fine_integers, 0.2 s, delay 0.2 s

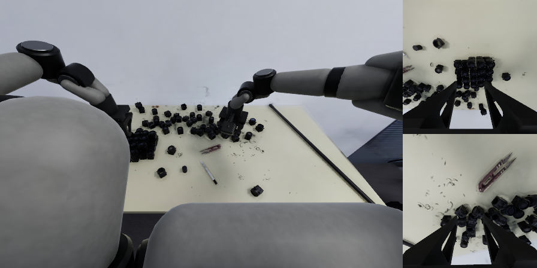R 499 -65 80, -1 0 -100, 39 92 0, 49. L 397 332 170, 0 0 -100, 0 100 0, 54. Base. Camera 64 62 510, 69 0 -72, 0 -100 0
49925,-6479,8018,-6166,-30715,47,4923,39714,33225,16988,32,-31385,53,5407,0,0,0

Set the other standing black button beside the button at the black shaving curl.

50407,-8491,8221,-6102,-30743,29,5052,39716,33230,16986,56,-31388,45,5468,0,0,1
